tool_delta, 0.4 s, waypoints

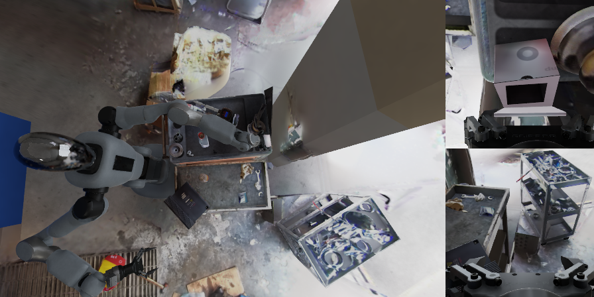R -364 1132 -405, 79 58 17, 21 0 -98, 102. L 284 1193 263, 61 77 17, -16 -9 98, 84. Camera 1305, 0 98 18, 100 0 0

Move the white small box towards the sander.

L520499508502501496498
